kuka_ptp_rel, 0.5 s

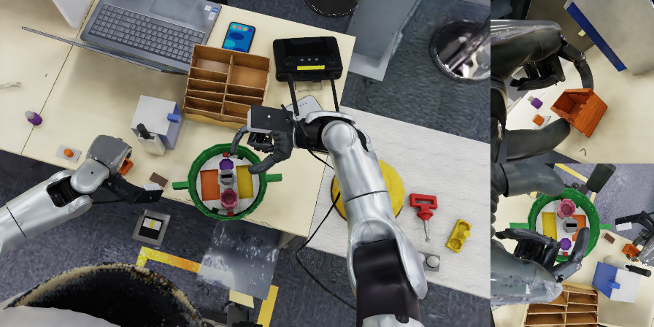R joints -56 -3 41 -46 2 60 -4, 383 -22 244, -83 36 -42, 48 84 -24, 46, tips 70 122 86, 20 169 114, 8 114 53, -11 115 52, -33 111 53. L joints -17 36 -48 -89 -59 -18 31, 352 302 28, 7 24 -97, -96 29 0, 38, tips 48 -108 98, 14 -149 117, -6 -101 57, -21 -103 55, -45 -99 55. Camera 157 -85 1002, 28 7 -96, 26 -97 0

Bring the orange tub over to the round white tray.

R: GRIP(50.3)
L: PTP_REL {A1 2.12, A2 2.04, A3 3.56, A4 -8.74, A5 -1.91, A6 -5.57, A7 -1.96}
L: GRIP(0.0)
